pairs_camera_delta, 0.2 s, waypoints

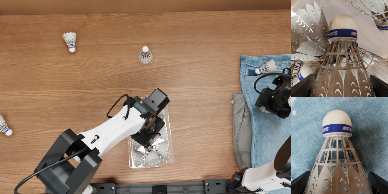R 446 33 918, 10 18 98, 87 45 -17, 59. L 21 136 878, 19 43 88, 59 -77 25, 59. Camera 939, -1 -34 -94

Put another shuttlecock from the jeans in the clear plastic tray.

R: position x=+0 y=-2 z=-3 rotation rx=+0.2 ry=+0.1 rz=+0.0 grip=-3 | L: grip=-2
